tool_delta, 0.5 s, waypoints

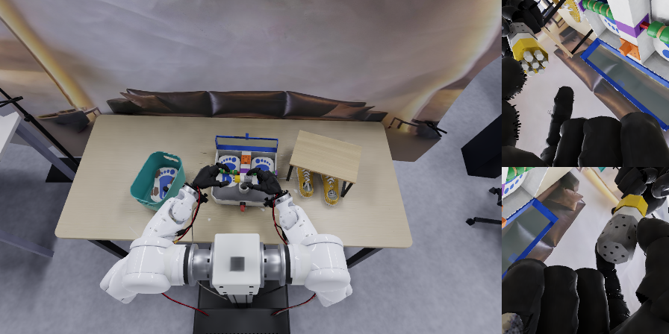R -1 1087 556, -100 -8 2, -2 2 -100, 27, tips -43 -127 196, -22 -158 195, -42 -128 96, -29 -131 86, -8 -124 84. L -90 1084 563, 99 11 -2, 2 1 100, 39, tips -23 127 202, -14 172 189, -28 134 93, -16 135 89, 2 128 78. Camera 1279, 1 87 49, 100 -1 0

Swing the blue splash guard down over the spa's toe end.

R503498502496512497473t500500500i500500500l500500500 L495543447502526506503i501499500
